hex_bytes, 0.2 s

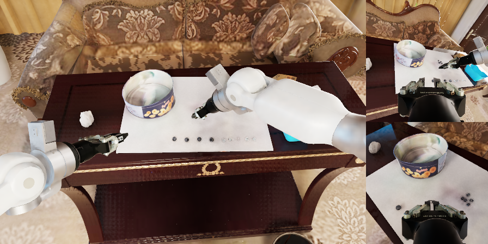R 38 717 652, -41 81 41, 71 1 70, 8. L -164 596 473, 47 50 73, 88 -37 -31, 24. Camera 765, 0 75 66, 100 0 0

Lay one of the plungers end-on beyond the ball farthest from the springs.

81673981390A80C689FFF800800800800800800C1E
